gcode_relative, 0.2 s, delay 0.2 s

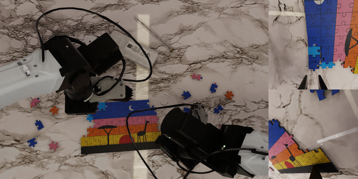R 152 -83 17, 19 44 -88, -54 -70 -47, 0. L 242 98 37, 0 -4 -100, -100 -5 0, 16. Camera -2 -4 859, 32 -1 -95, 2 -100 2

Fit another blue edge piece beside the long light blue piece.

T2 G91 G1 X0.2 Y-0.3 Z0.7 A-0.2 B-0.2 C0.0 S15.9
